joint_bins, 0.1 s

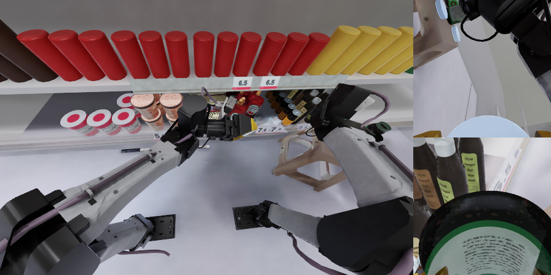R joints -29 83 65 -12 35 19, 324 -519 234, 36 -84 -40, -92 -38 -3, 42. L joints -38 92 63 27 56 -72, 259 -150 275, -8 -100 -3, -28 -1 96, 46. Camera 77 11 572, 48 -8 -87, -9 -100 4

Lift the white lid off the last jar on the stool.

122 132 129 134 123 124 86 127 130 129 130 125 120 91
